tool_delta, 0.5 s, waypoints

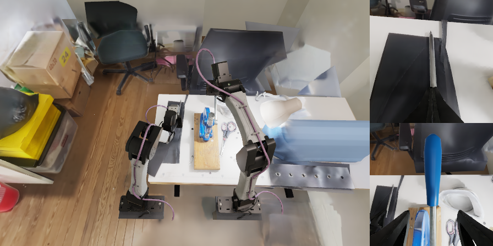R 147 707 582, 2 75 66, 100 -1 -3, 55. L -52 964 579, 23 55 81, 97 -17 -16, 0. Camera 984, -1 88 48, 100 1 0

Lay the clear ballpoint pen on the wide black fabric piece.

R519501489501508501501 L505485500509502499500
